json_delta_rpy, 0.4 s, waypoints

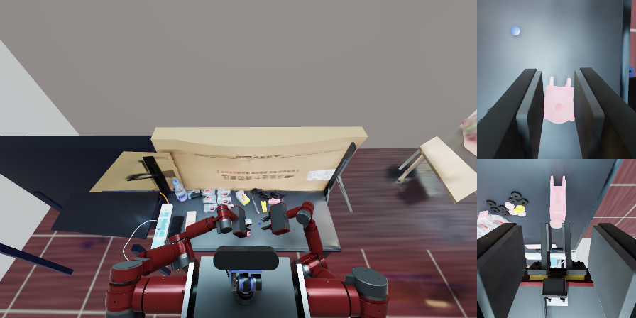R 366 -113 158, 0 70 -72, -100 0 0, 37. L 368 -19 100, 4 -45 -89, -100 -9 0, 18. Camera -90 5 1241, 65 2 -76, 2 -100 -2

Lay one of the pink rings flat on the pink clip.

{"right": {"position": {"x": 0.1, "y": 0.1, "z": 0.1}, "rotation": {"roll": -0.1, "pitch": 0.0, "yaw": 0.1}, "grip": 0.46}, "left": {"position": {"x": -1.1, "y": -0.4, "z": -8.6}, "rotation": {"roll": 0.0, "pitch": 0.2, "yaw": 0.1}}}
